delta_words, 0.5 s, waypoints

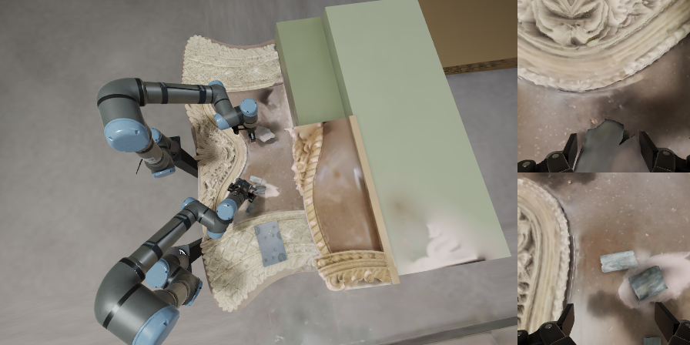R -66 1096 120, 20 90 38, 89 0 -46, 87. L -40 1097 438, -1 100 0, -22 -1 98, 70. Camera 1191, 1 98 19, 100 -1 0

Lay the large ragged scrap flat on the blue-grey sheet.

R right 2 down 1 away 4 tipaway 0 open 1 L right 16 up 4 near 71 cw 44 close 39
